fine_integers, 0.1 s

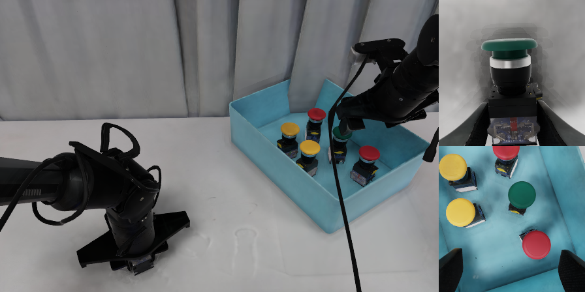R 511 -267 162, 42 12 -90, 23 -97 -2, 78. L 351 114 20, 17 7 -98, 42 -91 1, 36. Camera -4 -12 576, 75 -1 -67, -2 -100 -1
51103,-26674,16221,-29748,-3446,-6859,7768,35097,11436,2043,-30219,-6639,-2849,3577

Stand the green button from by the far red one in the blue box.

49339,-24392,16493,-28692,-2857,-6212,7824,34893,11100,3334,-30561,-6273,-3133,0
